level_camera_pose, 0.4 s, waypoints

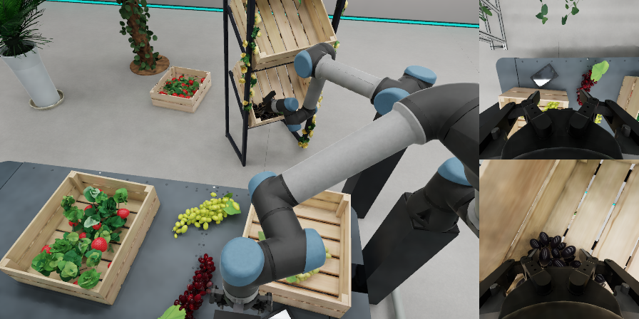R 120 1148 1463, -60 55 59, 63 -13 77, 85. L 4 779 211, 0 100 0, -99 0 13, 85. Camera 1123, 0 74 67, 100 0 0
R530787616440555559563487577085 L501695303500600500401500513085

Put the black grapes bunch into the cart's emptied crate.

R530787616440555558563487577045
